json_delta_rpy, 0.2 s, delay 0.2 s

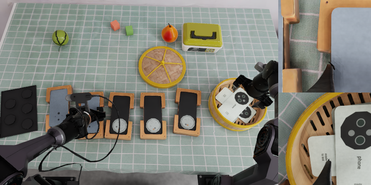R 338 -432 93, 9 -3 -100, -74 -67 -5, 89. L 293 191 40, 51 4 -86, 6 -100 -1, 73. Camera 9 -4 872, 40 -1 -91, -1 -100 1

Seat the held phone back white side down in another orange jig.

{"right": {"position": {"x": 6.4, "y": -5.7, "z": -18.1}, "rotation": {"roll": 1.0, "pitch": 2.1, "yaw": -0.1}, "grip": 0.90}, "left": {"grip": 0.85}}
